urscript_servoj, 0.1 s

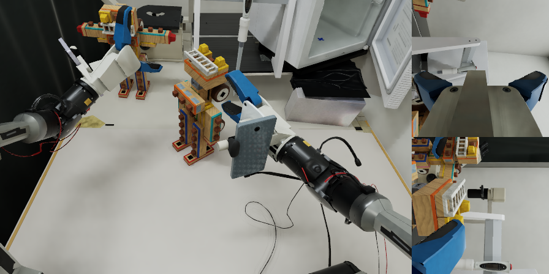R joints 13 58 -25 -35 -39 78, 357 -99 300, 81 58 -1, 1 0 100, 73. L joints -4 102 -58 40 -62 11, 508 90 343, 76 -58 30, -14 30 94, 61. Camera -136 -16 705, 66 -5 -75, -3 -100 5
servoj([0.2339, 1.0193, -0.4391, -0.6157, -0.6881, 1.3685]) # right
rq_move(125) # right
servoj([-0.0719, 1.7845, -1.0127, 0.7006, -1.0752, 0.1859]) # left
rq_move(146) # left

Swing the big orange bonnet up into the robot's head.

rq_move(124) # right
servoj([-0.0401, 1.8157, -1.0641, 0.7941, -1.0840, 0.3440]) # left
rq_move(145) # left
